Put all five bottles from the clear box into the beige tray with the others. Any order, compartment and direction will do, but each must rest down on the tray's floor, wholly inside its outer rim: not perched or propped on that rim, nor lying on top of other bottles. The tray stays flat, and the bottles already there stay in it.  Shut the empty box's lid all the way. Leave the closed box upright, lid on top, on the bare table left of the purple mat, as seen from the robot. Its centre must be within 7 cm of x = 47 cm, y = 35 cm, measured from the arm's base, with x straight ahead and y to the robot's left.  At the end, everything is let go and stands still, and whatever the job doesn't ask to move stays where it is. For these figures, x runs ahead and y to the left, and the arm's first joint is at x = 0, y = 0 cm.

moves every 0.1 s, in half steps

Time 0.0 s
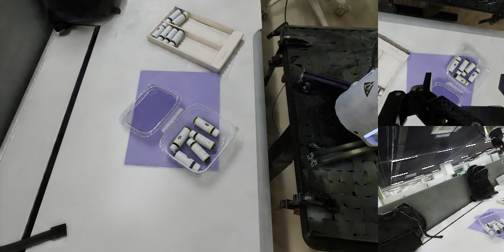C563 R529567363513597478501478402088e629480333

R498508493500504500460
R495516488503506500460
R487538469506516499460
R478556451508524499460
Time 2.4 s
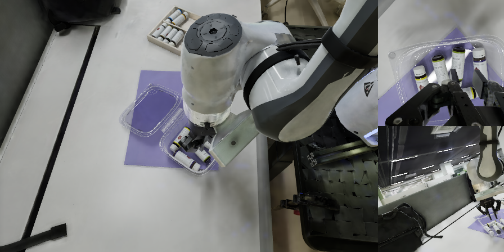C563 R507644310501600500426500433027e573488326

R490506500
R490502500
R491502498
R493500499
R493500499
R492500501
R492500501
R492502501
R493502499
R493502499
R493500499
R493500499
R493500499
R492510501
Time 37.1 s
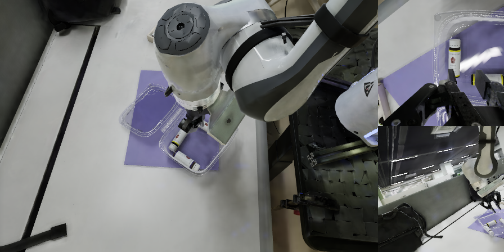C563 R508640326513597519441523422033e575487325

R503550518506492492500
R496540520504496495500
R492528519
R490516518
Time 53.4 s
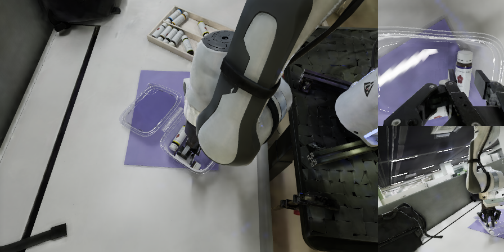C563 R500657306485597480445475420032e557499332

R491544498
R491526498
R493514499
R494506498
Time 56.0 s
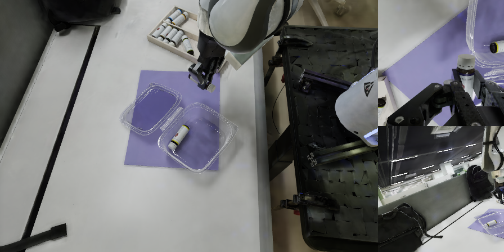C563 R510639355489599488435484426022e580485338

R560494669506518487490
R555494669506520487490
R548496672506520487490
R545502675506520487490
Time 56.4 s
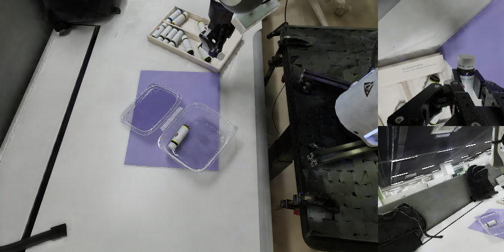C563 R517639379491599493429489430022e582485344

R544506673506520487490
R543510675506520487490
R537520665506518487490
R534530657506514487490
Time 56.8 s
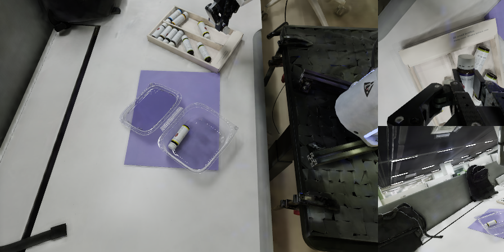C563 R524640408495600499421496439022e578489353

R520552617503506487490
R509572580500500490490
R498572540499496492490
R492566516499494494490
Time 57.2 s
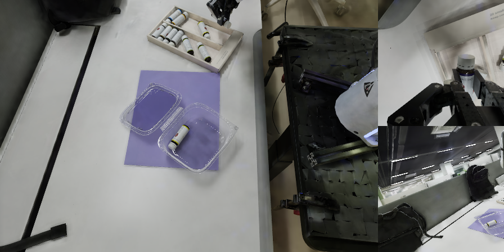C563 R526649420499600501420500439022e571496361

R488546505
R487528503
R490512502
R495504503
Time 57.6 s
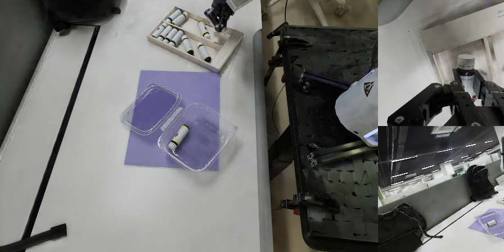C563 R525655420501600501422501438022e567500363

R496498505
R497496503
R499496502
R497494500
R497496500
R499494502
R499496502
R499496502
R500496500
R500494500
R499494502
R499494502
R499494502
R500506500
R501518498
R501532498
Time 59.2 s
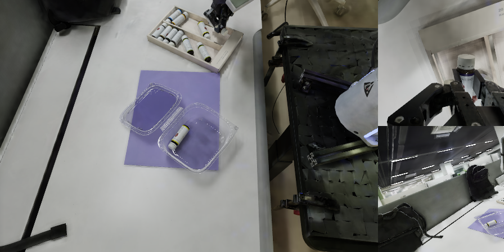C563 R525656421500600501422501438022e566501364

R501542498
R499538502
R497532503
R496520505
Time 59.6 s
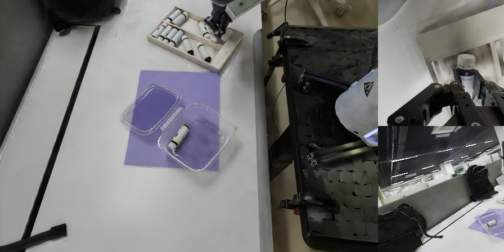C563 R525662420500600501422501438022e564504367

R496512505
R496504502499500502514
R497500500499500502511
R497498500500500500511
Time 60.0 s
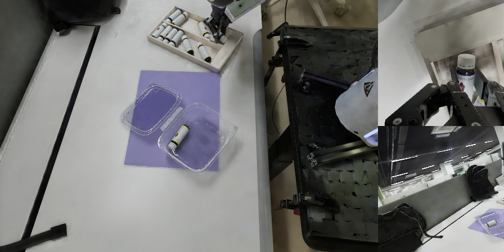C563 R525663420500600501422500438031e563505368

hold
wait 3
R500488500
R500476500
R499446492500504500500
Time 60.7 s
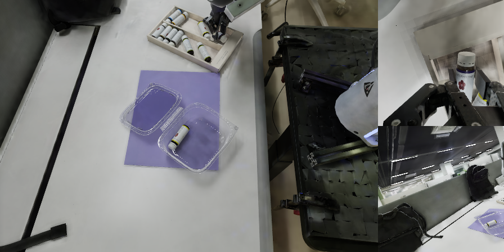C563 R524663421500600501422500438033e564505367

R498416483
R491400436500522503500
R485394389499536504500
R480410339501552506500
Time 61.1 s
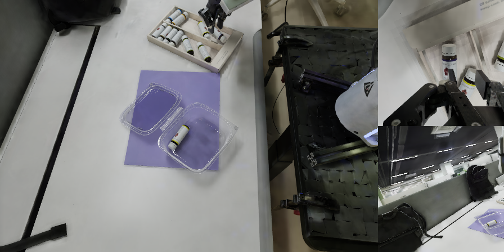C563 R519653416497600503416499445033e566499360

R480428307501560508500
R479444296501564511500
R481452300503568513500
R483456307501568514500
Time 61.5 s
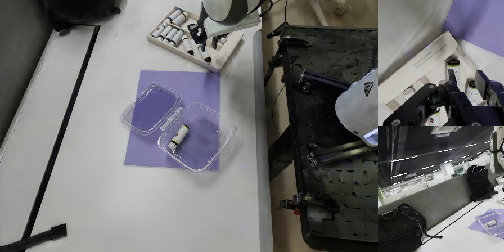C563 R512646388494600505404495471033e570491344

R482456314500570516500
R479458317499570517500
R478458319499570517500
R477460318496568517500
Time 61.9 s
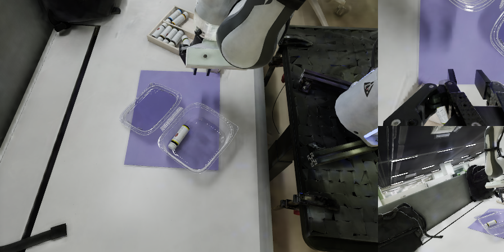C563 R506642361488599510401488504033e573488329

R475460316495568519500
R475464316495568519500
R475466319493568521500
R472480332493564518500
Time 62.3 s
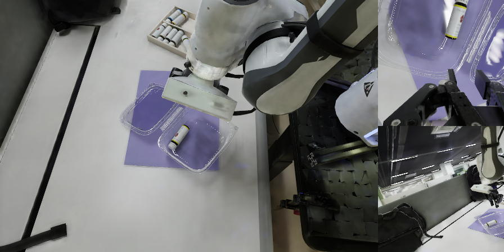C563 R499637334482598512408479534033e578487316

R472494345493560518500
R472528399497544510500
R468554451499530507500
R470560496503518503500
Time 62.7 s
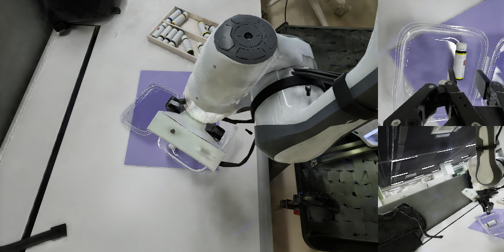C563 R496640316479597513417475551033e579489305

R476560519504510501500
R482544522503506500500
R486530514
R489516507
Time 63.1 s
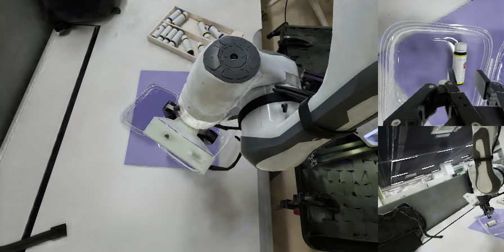C563 R494647318479597516419474553033e571495302

R493508502
R496504499
hold
hold
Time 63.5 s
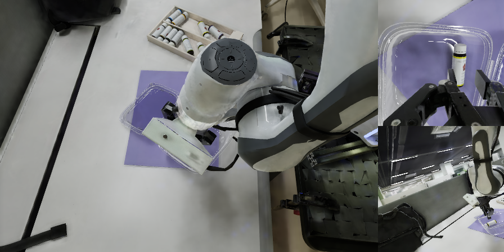C563 R493648318479597516419474553033e570495302

hold
hold
hold
hold
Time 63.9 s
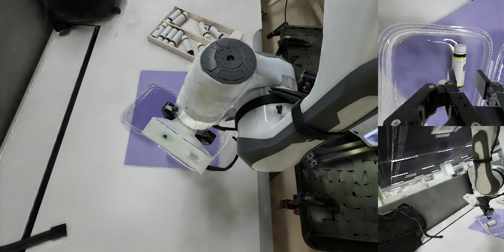C563 R493648319479597515419474553033e570495302

R497510503
R496520502
R489546507
R483570512
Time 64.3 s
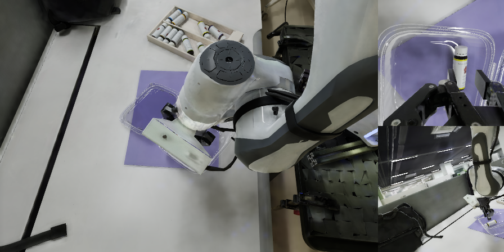C563 R492649318479597514419474553033e568496303

R484578513
R487576510
R491560505
R493544499
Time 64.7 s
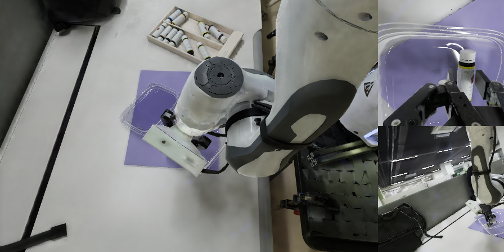C563 R491660320479597515419474553033e558504303

R495528496
R497518497
R498512499
R500508500
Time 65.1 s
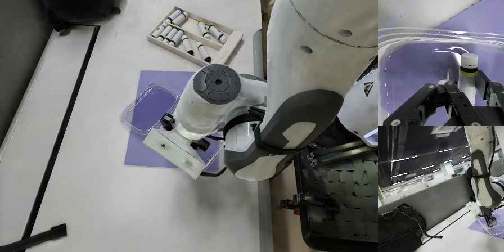C563 R491663320479597515419474553033e556506303

R500504500
hold
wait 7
R500502500500498500467
R500502500500498500467
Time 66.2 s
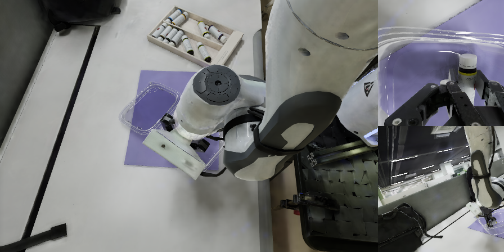C563 R490663320479597515419474553030e556506303

R500504500500500500470
R502504501500500500476
R503494500500500500477
R504484498500500500477
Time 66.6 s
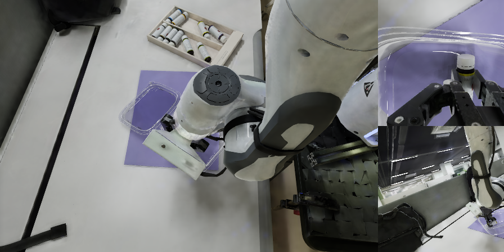C563 R490663320479597515419474553023e556507303

R509454495
R515426491
R526382488
R542352483497498497490
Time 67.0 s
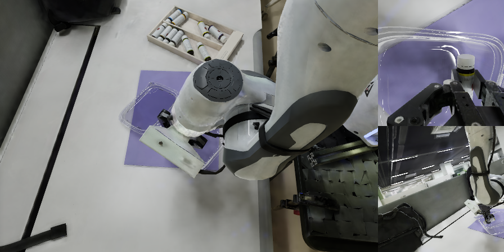C563 R488655321476596518419470551023e561503301

R553354523495486491490
R564372561493474484490
R567418614494462479490
R560452650493456476490
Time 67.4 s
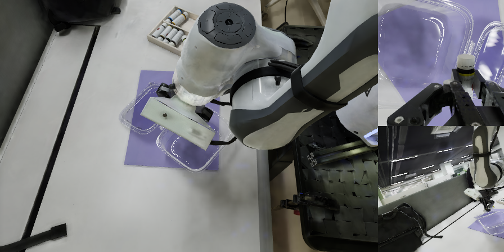C563 R492639331478596517412473540023e574491307

R553478663493450476490
R541488664495448478490
R532490659495446481490
R523490654494444482490
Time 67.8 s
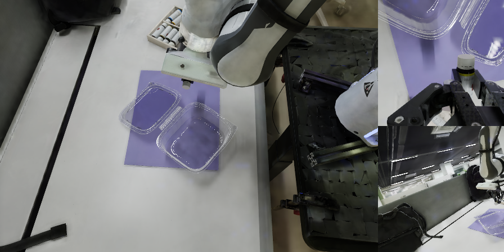C563 R498639359485598513403483516022e572489324

R516492650493444484490
R512492652493446484490
R509496655494446485490
R508502660494446485490
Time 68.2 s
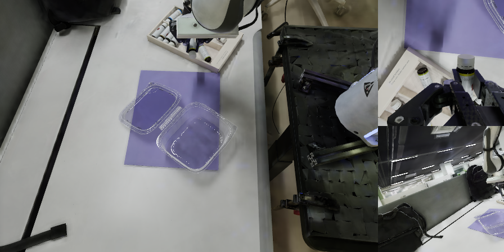C563 R500638384489599508401490489022e570490337

R507510661493446484490
R507512664493446484490
R505516664493446484490
R502518665494446485490
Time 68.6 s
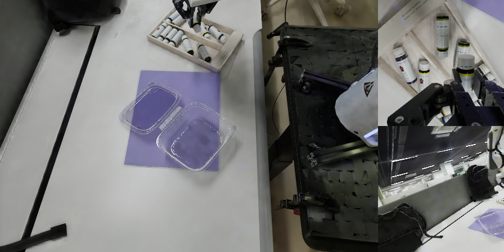C563 R502638410494600504407496463022e566494348

R497532648493448486490
R496546634493452486490
R492564589495462488490
R487576554496472489490
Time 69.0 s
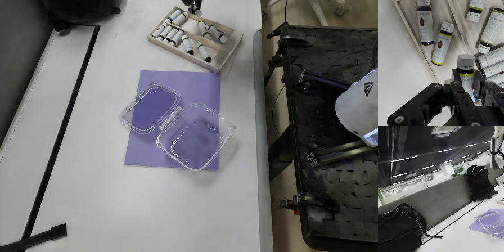C563 R502644429497600501418498443022e560502358

R487570523498482490490
R486556504498488493490
R490536502499492494490
R493520505500494497490
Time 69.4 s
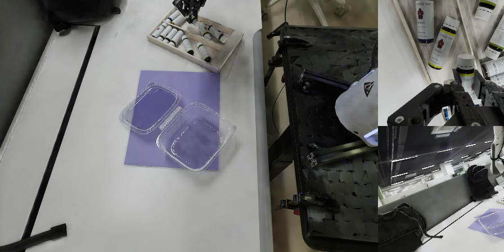C563 R500653429500600500421500438022e555509362

R498508509
R502502510
R502498510
R504496508
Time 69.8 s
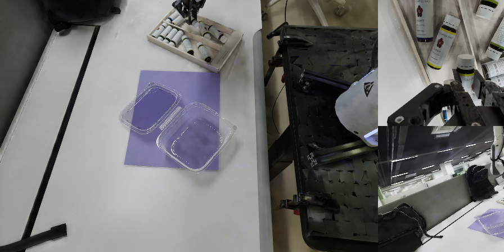C563 R500654429500600500422499437022e555510363

R502496507
R503496505
R503496505
R505498507
R505498507
R505496507
R503496505
R503496505
R503496505
R503496505
R505496507
R505508507
R506520505
R505534504
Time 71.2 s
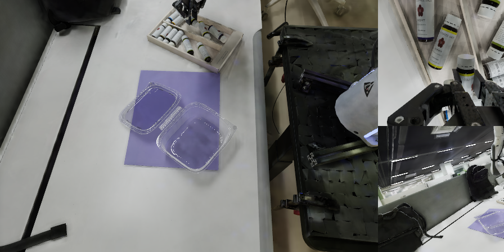C563 R500656429500600499422499438022e555511363

R502544504
R502540504
R499534504
R498522506
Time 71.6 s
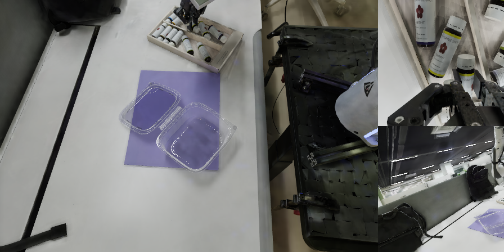C563 R501661429500600500422500437022e553514365

R498512506
R498506506502502501514
R499502504502502501510
R499500502500502500510
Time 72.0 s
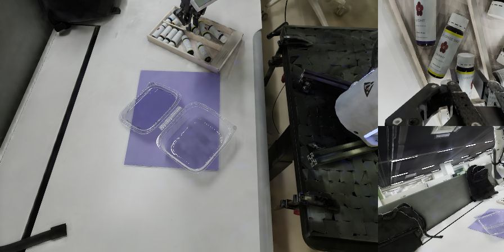C563 R501662430500600500422500437028e552515365

hold
hold
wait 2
R501490498
R501480498
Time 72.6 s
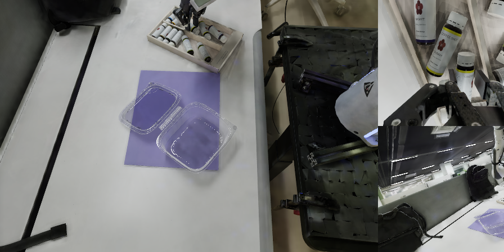C563 R500662430500600501422500437032e553515365

R501448493500496500500
R501420483500490500500
R500404440500460497523
R504402397499432494523
